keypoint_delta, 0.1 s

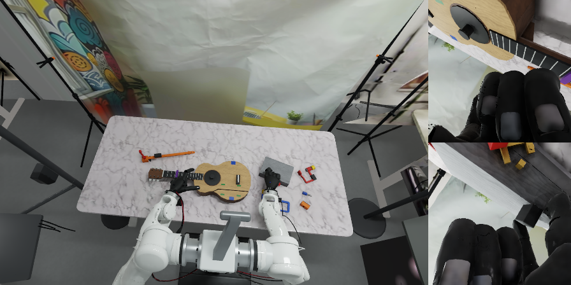R 349 1352 548, -10 79 60, -34 54 -77, 37, tips 11 -129 212, 27 -163 198, 12 -122 113, 25 -126 115, 25 -115 98. L -113 1252 460, 89 43 16, -27 21 94, 93, tips -58 107 197, -54 228 195, -9 130 109, -4 126 98, 9 126 85. Camera 1416, 0 87 50, 100 0 0

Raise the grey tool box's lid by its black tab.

R499500500496510486508490515t506494497i503507495
